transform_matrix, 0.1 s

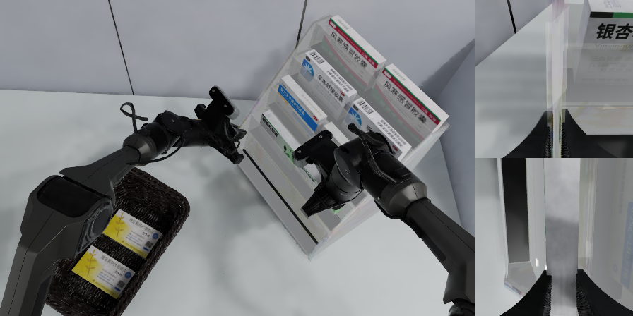R 328 -217 171, 20 -7 -98, 57 -81 18, 18. L 521 -43 81, 42 -67 -61, -83 -55 3, 4. Camera -20 -7 897, 50 -3 -86, 1 -100 4
right matrix: 0.799 0.565 0.205 0.328 0.588 -0.805 -0.075 -0.217 0.123 0.180 -0.976 0.171; gripper: 0.018
left matrix: 0.354 -0.835 0.421 0.521 -0.498 -0.550 -0.670 -0.043 0.791 0.028 -0.611 0.081; gripper: 0.004

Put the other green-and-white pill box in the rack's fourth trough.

right matrix: 0.804 0.560 0.198 0.329 0.584 -0.806 -0.092 -0.222 0.108 0.189 -0.976 0.153; gripper: 0.015
left gripper: 0.000
